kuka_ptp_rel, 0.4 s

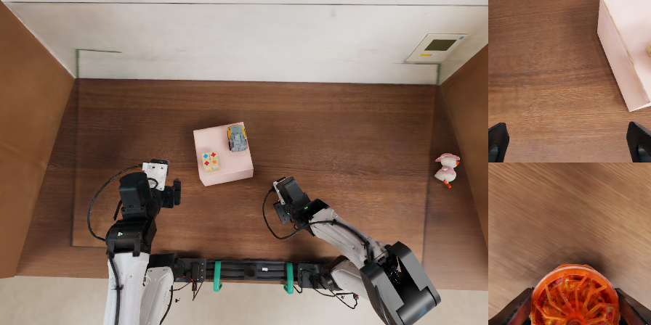R joints 34 82 32 -21 2 3, 222 -111 27, 28 15 -95, 49 -87 1, 51. L joints 5 46 40 -40 0 11, 253 271 198, 69 7 -72, -4 -99 -13, 80. Camera 66 16 903, 33 2 -94, 3 -100 -1

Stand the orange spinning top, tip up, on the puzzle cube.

R: PTP_REL {A1 5.49, A2 6.13, A3 21.94, A4 -15.60, A5 -0.48, A6 -2.01}
R: GRIP(11.2)
L: GRIP(80.1)
